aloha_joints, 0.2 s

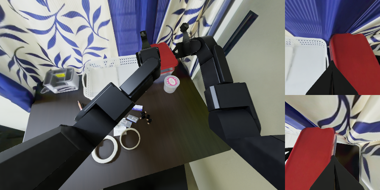R joints -36 8 7 -68 -28 21 63, 722 -140 140, 56 44 -70, 46 -87 -17, 0. L joints 36 5 -43 74 18 55 -55, 681 -1 137, 72 0 -69, 16 -97 17, 0. Torso joints 63. Base. Camera 220 24 553, 50 0 -86, 0 -100 0
[0.624, 0.093, -0.752, 1.294, 0.322, 0.952, -0.957, 0.00, -0.626, 0.148, 0.130, -1.182, -0.480, 0.366, 1.100, 0.00, 0.063, 0.000, 0.000, 0.000]

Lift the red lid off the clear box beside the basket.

[0.627, 0.105, -0.766, 1.310, 0.318, 0.950, -0.960, 0.00, -0.617, 0.141, 0.130, -1.196, -0.485, 0.367, 1.105, 0.00, 0.063, 0.000, 0.000, 0.000]
